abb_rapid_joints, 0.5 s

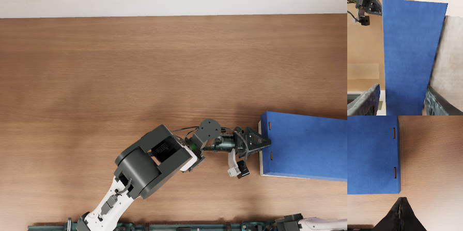R joints -80 107 93 -78 -30 -72, 139 -576 159, 48 11 -87, -12 -97 -19, 0. L joints -50 131 57 70 42 92, 242 -221 88, -5 -100 -7, -3 7 -100, 50. Camera 33 30 886, 35 1 -94, -1 -100 -1
T_ROB_R: MoveAbsJ [-80.4,107.4,93.1,-77.7,-29.7,-71.8], vmax, fine, tool0;
T_ROB_R: g_MoveTo 0.0;
T_ROB_L: MoveAbsJ [-49.5,131.3,56.6,70.3,42.2,92.5], vmax, fine, tool0;
T_ROB_L: g_MoveTo 49.5;

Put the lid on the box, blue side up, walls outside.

T_ROB_L: MoveAbsJ [-48.6,132.1,56.1,71.8,42.5,92.5], vmax, fine, tool0;
T_ROB_L: g_MoveTo 49.1;
